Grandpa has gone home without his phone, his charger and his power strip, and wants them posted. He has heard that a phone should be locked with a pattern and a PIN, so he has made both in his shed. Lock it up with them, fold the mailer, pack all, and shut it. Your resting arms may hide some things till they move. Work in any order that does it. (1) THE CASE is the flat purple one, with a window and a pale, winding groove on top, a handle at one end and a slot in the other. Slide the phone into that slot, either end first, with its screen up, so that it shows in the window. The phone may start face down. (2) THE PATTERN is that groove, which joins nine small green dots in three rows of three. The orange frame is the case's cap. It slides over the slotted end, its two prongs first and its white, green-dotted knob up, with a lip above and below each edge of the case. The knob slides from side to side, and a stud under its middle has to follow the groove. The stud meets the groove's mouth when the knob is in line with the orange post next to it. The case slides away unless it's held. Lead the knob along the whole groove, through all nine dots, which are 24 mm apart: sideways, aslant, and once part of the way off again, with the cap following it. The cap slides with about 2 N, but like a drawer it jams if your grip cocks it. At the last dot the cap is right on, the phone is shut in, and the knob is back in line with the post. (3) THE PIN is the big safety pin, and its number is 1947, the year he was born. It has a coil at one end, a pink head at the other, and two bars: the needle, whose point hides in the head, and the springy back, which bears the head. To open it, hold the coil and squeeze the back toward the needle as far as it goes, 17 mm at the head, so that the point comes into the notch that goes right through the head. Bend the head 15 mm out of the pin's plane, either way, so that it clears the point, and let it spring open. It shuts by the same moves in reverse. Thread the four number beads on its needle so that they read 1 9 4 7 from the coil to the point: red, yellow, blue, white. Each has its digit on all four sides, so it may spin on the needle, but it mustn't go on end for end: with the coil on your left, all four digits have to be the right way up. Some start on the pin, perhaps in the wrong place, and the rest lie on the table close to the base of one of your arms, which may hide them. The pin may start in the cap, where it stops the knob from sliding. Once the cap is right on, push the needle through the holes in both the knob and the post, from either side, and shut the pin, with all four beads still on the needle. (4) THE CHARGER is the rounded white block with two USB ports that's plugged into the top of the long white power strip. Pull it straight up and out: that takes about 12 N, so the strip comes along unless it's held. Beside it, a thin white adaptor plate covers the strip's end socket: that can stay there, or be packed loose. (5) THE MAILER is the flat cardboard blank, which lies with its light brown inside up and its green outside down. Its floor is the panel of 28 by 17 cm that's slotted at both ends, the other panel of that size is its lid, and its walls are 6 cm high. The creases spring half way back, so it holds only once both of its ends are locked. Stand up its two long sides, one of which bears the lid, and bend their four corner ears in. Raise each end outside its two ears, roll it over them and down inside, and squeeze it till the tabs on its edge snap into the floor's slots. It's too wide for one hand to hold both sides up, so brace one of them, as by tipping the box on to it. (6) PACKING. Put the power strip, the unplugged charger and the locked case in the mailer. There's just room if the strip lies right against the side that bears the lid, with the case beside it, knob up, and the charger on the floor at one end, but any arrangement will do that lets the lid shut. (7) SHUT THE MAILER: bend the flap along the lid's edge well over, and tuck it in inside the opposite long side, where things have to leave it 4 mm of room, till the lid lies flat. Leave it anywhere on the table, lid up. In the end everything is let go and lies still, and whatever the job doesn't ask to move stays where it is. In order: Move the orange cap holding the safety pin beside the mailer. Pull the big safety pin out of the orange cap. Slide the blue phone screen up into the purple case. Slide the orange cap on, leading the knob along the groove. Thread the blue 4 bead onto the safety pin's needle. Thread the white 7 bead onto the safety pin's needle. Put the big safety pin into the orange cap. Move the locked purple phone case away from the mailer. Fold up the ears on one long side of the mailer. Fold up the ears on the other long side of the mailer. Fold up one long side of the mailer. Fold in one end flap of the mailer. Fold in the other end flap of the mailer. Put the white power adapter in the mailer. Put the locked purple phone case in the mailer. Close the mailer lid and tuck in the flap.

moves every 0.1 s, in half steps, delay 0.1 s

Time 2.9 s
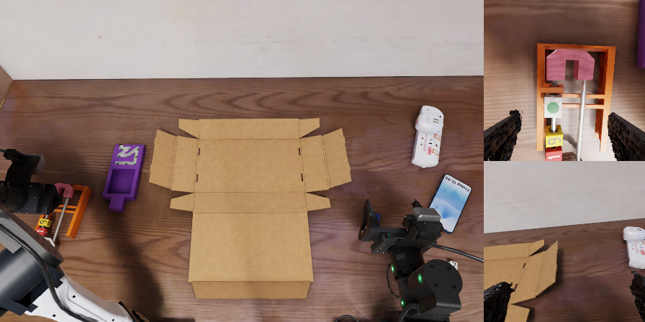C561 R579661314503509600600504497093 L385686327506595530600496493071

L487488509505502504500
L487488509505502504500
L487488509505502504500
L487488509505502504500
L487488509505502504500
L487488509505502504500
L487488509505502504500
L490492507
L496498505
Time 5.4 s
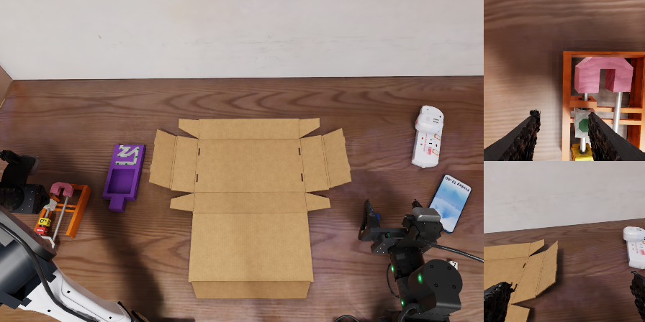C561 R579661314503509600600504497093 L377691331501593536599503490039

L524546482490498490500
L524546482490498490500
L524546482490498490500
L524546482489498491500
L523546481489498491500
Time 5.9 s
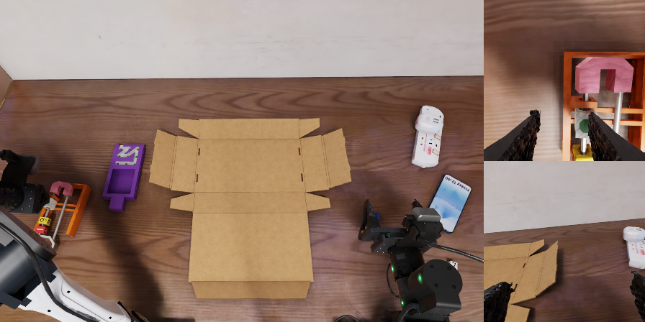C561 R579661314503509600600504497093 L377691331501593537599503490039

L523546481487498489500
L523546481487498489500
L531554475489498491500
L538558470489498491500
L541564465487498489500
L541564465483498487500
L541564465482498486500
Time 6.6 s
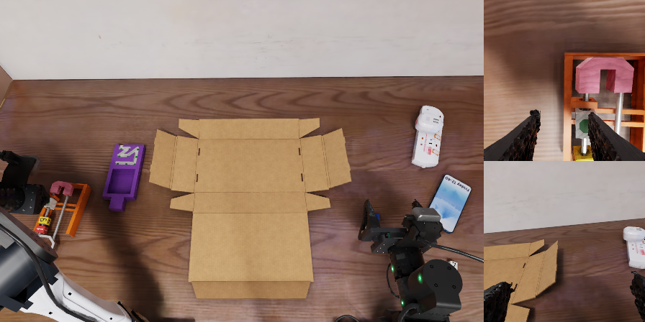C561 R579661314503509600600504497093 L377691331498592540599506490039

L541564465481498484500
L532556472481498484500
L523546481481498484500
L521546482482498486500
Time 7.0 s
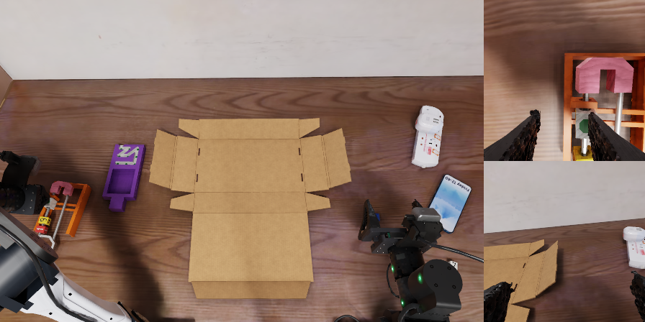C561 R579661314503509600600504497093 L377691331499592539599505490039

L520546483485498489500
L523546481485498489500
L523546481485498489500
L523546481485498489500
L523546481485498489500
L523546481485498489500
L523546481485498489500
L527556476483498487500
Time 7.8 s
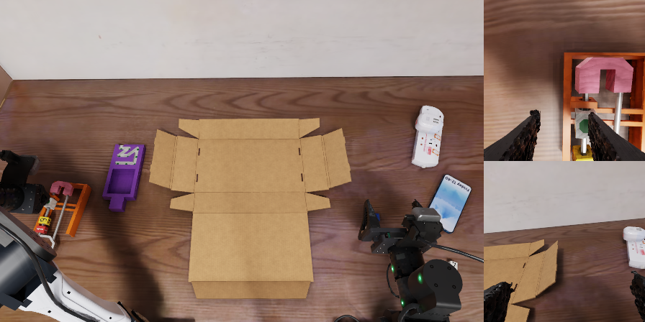C561 R579661314503509600600504497093 L377691331500592538599504490039

L532562472479498485500
L535568470478498484500
L536572469477498482500
L538578467475498483500
L540582463474498482500
L543586461473498480500
L545590460470496480500
L545590460471496481500
L543588461473498480500
L546590461473498480500
L546588461473498480500
L545590460473498480500
L545588460473498480500
L545590460471498481500
L545590460471498481500
L540572466474498482510
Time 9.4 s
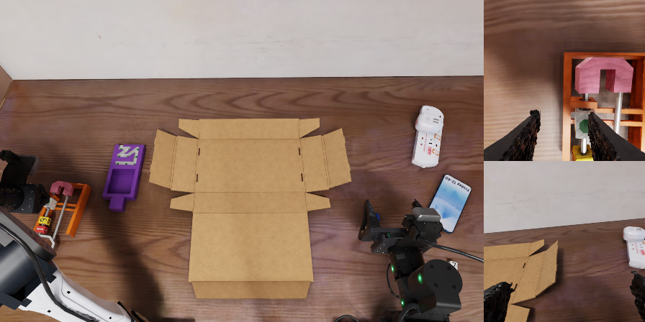C561 R579661314503509600600504497093 L377691331501592538599503490039

L532554472477498482510
L525538480479498485505
L517520485482498489500
L514506485486498491500
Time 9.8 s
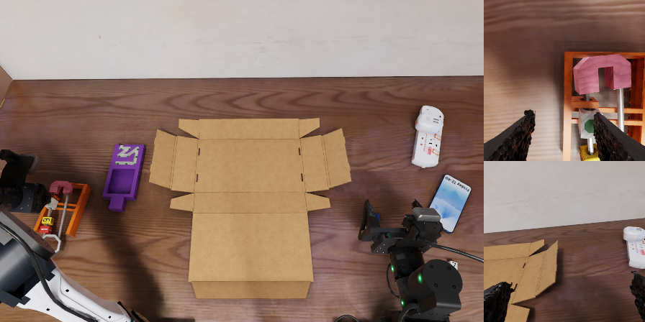C561 R579661314503509600600504497093 L377691331503594535600500491048

L508494487489498495500
L507490485494500499500
L505490484
L510492480
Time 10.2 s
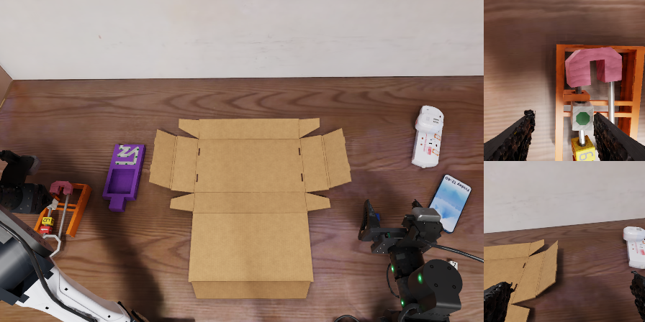C561 R579661314503509600600504497093 L379691329506594532599496491048

L514490478
L514488475
L515488477
L516488481
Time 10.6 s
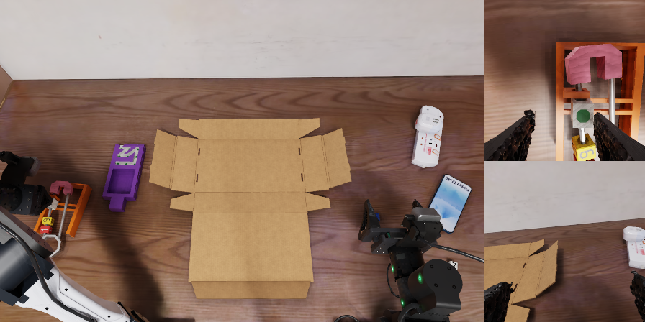C561 R579661314503509600600504497093 L378691328506594532599497490048

L515490484
L515492484
L515492484
L515492484
L515492484
L511492487
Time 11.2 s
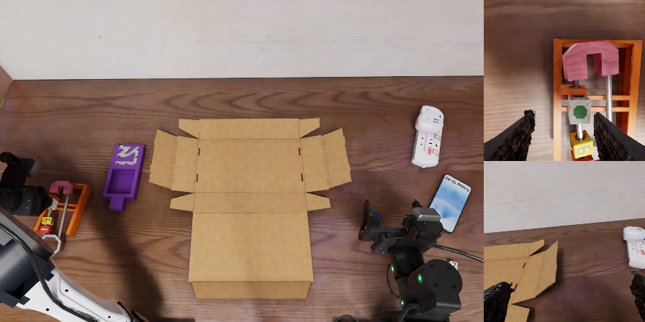C561 R579661314503509600600504497093 L380690327507595532599496490048

L506494491
L504498495
L504502495
L504502495
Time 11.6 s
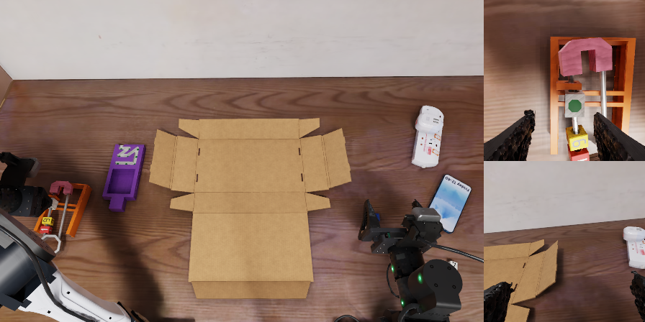C561 R579661314503509600600504497093 L380689327506595531599497490048

L502502496
L502502496
L502502496
L502502496
L502502496
L502502496
L502502496
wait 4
L507504502500498500491
L515512507500498500491
L513520511500498500495
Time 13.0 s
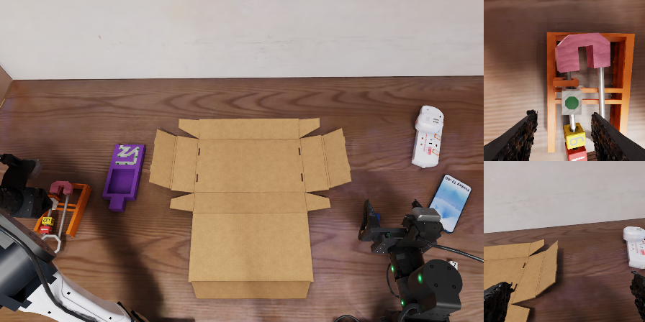C561 R579661314503509600600504497093 L381690325507595530599496490039

L506522515
L505514516
L505518516
L502520516
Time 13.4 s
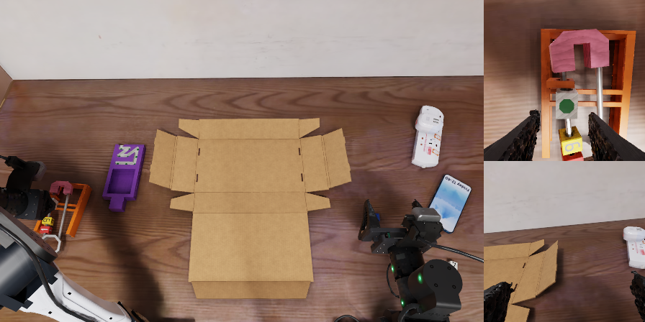C561 R579661314503509600600504497093 L382692326506595531600497491039

L503524515
L505528516
L506532515
L506534515
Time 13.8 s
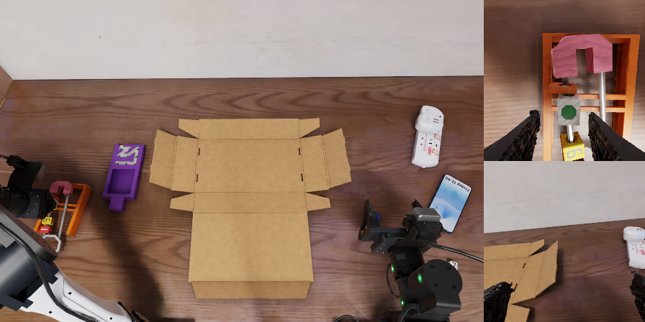C561 R579661314503509600600504497093 L381693327504595532600499491039

L505534511
L505532511496498495500
L506532508496498495500
L506532508496498495500
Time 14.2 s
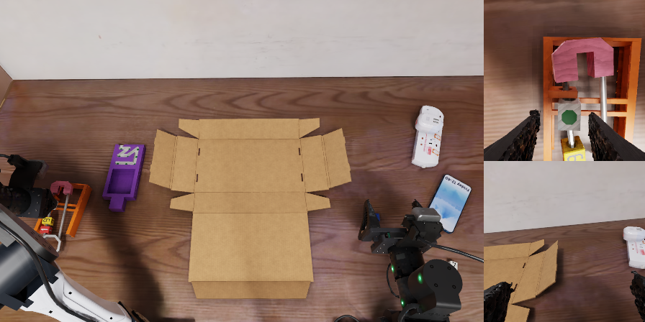C561 R579661314503509600600504497093 L381693328504595532600499491039

L506530508496500495500
L506530508496500495500
L504528509496500495500
L506530508496498495500
L504528509496498495500
L506530508496498495500
L504528509496500495500
L506528508496500495500
L504528509496500495500
L504528509496498495500
L504528509496498495500
L504528509496498495500
L504528509496500495500
L505528511496500495500
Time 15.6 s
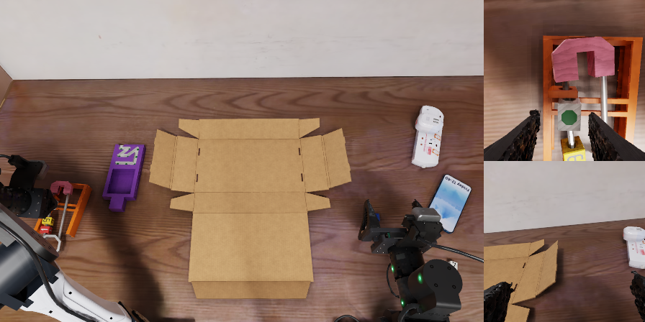C561 R579661314503509600600504497093 L382694328504595531600499491039

L504522509
L500516507
L500514507
L500514507
L500514507
L500514507
L500514507
L500518510499498498461
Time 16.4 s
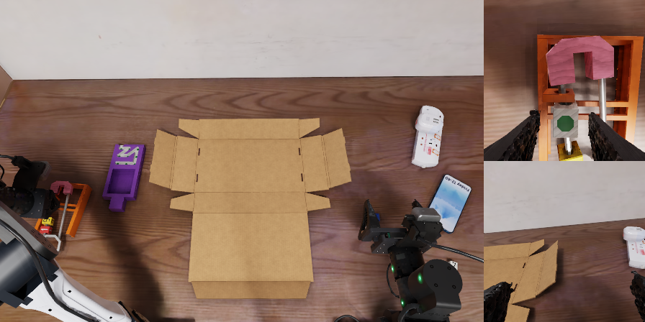C561 R579661314503509600600504497093 L382695328505595531600498490039

L500518510499498498461
L500514507499498498483
L502514506500500497483
L502514506500500497483
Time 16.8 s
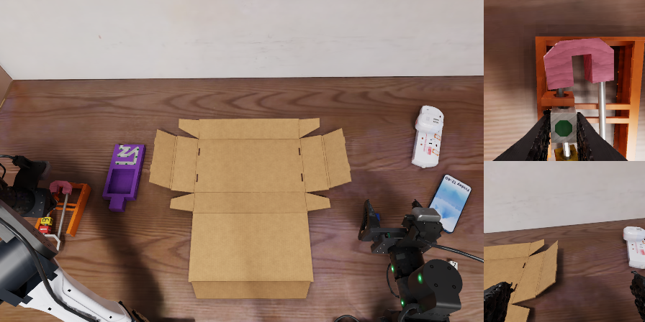C561 R579661314503509600600504497093 L382696329505595531600498491018

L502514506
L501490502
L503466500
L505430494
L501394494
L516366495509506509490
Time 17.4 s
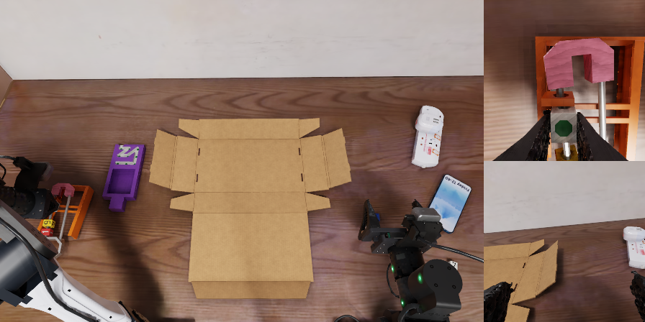C561 R579661314503509600600504497093 L386693325512596524599490492018

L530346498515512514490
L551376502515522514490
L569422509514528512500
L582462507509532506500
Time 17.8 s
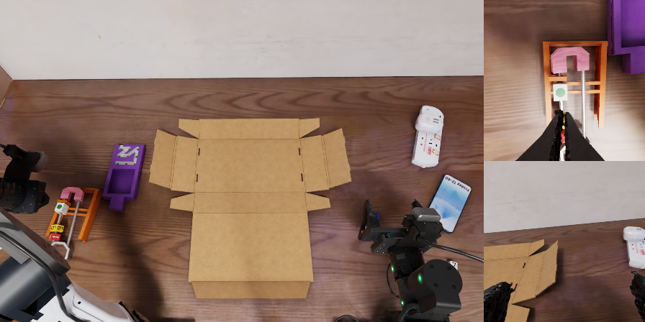C561 R579661314503509600600504497093 L393675325508596528599496485000

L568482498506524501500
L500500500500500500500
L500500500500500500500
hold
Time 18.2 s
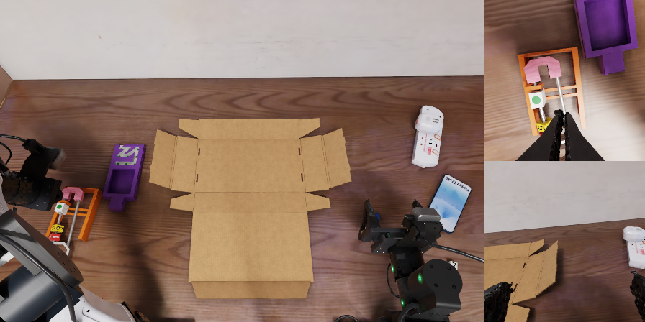C561 R579661314503509600600504497093 L400675324510596527597496477000

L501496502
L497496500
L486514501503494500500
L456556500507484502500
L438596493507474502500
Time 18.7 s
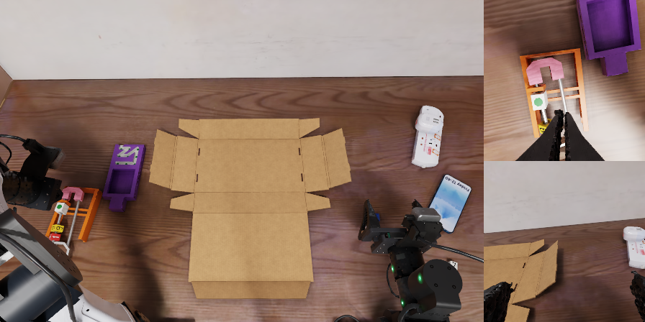C561 R579661314503509600600504497093 L397677327506595531598501478000

L446602477501474494500
L477566475496482491500
L493524488498490494500
L496502498
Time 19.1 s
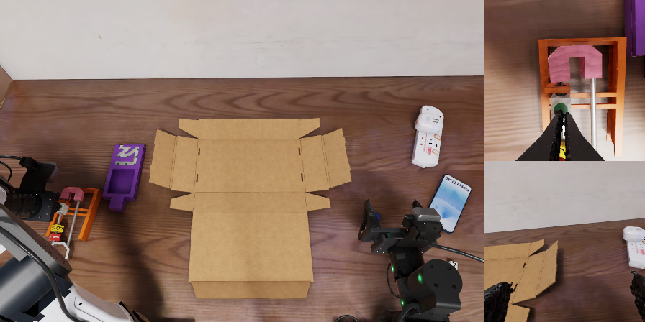C561 R579661314503509600600504497093 L391690324505595531599499488000

L496500498
L496500498
L496500498
L496500498
L496500498
L496500498
L496500498
hold
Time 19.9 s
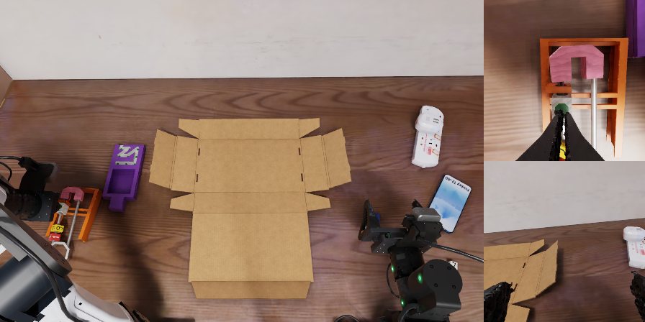C561 R579661314503509600600504497093 L390690324505595531599499490000

hold
hold
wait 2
L501502502502502499538
L503502500502502499538
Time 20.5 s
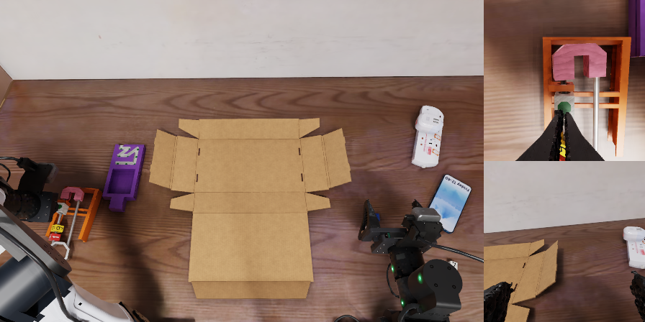C561 R579661314503509600600504497093 L390690324504595531600499490017

L503502500502500499521
hold
hold
hold
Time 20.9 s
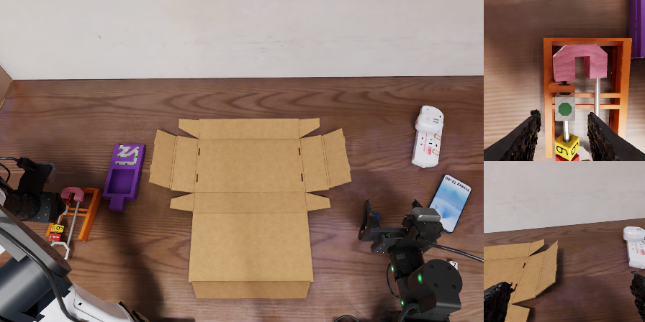C561 R579661314503509600600504497093 L390690324504595532600499490038

L502506499
L498510501
L497516502
L498522504
L501528504
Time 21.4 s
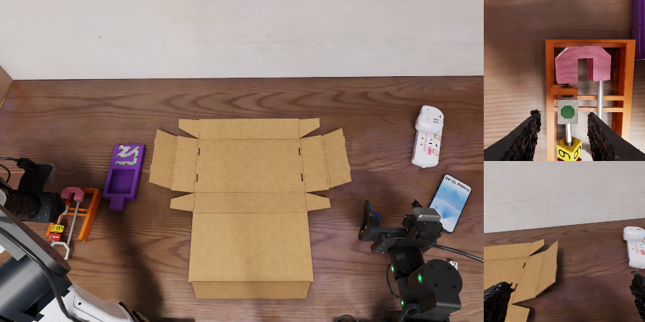C561 R579661314503509600600504497093 L389691324504594533600499490038

L504528505
L505524504
L506522505
L508520507
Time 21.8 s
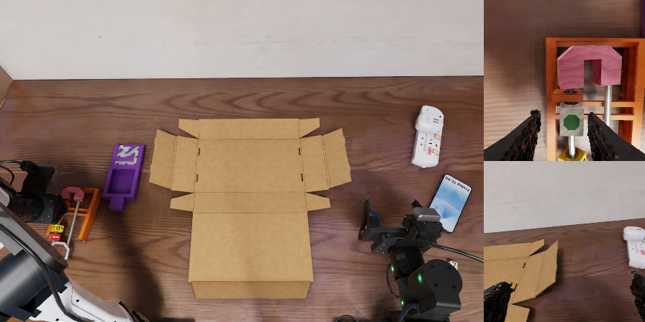C561 R579661314503509600600504497093 L388695325504594533600499491038

L508522507
L506520505
L508516504
L508514504
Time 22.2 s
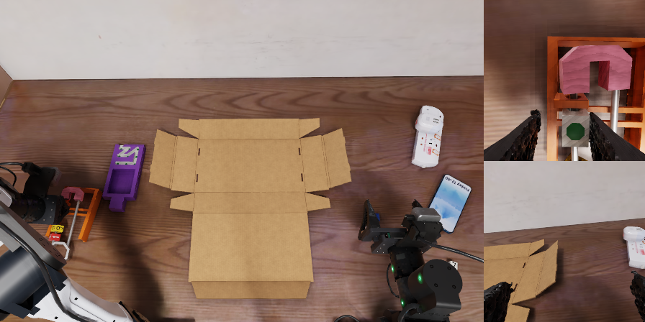C561 R579661314503509600600504497093 L388697325504594533600499492038

L508510504
L508510504
L510510503
L510510503
